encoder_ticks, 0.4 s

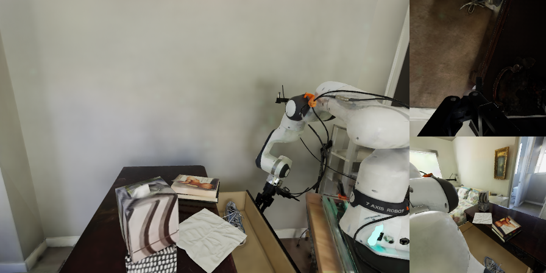R joints -58 74 1 -91 52 145 -68, 336 -400 -214, 32 37 -87, 52 70 48, 57. Camera 294 672 513, 34 -90 -27, -93 -36 4
1386,2888,2057,1012,2639,3695,1273,57

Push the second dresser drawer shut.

1348,2930,2155,1041,2722,3674,1280,57
